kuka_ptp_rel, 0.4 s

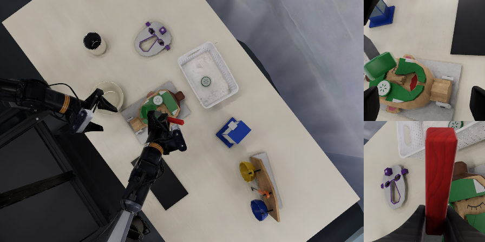R joints 34 86 -58 11 22 51, 338 -61 217, 57 42 -70, -23 -74 -63, 13. L joints -41 62 -41 -22 28 56, 191 49 236, 40 -63 -66, -91 -20 -37, 75. Camera 348 -131 1175, 3 3 -100, 80 -60 0

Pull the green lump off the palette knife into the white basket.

R: PTP_REL {A1 -2.35, A2 -1.91, A3 0.58, A4 8.75, A5 9.17, A6 5.13}
R: GRIP(0.0)
L: GRIP(75.0)
